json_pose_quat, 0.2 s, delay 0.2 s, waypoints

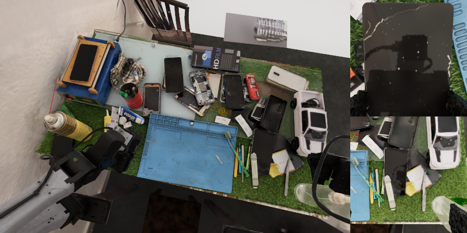R 273 -356 298, 45 0 -89, -3 -100 -1, 94. L 222 204 39, 32 -10 -94, -31 -95 -1, 73. Camera 183 -2 746, 28 5 -96, 19 -98 0
{"right": {"position": [0.273, -0.356, 0.298], "rotation": [0.001, -0.973, 0.014, -0.232], "gripper": 0.094}, "left": {"position": [0.222, 0.204, 0.039], "rotation": [0.023, 0.974, -0.153, 0.167], "gripper": 0.073}}

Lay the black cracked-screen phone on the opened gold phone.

{"left": {"position": [0.227, 0.206, 0.023], "rotation": [0.026, 0.973, -0.155, 0.166], "gripper": 0.058}}
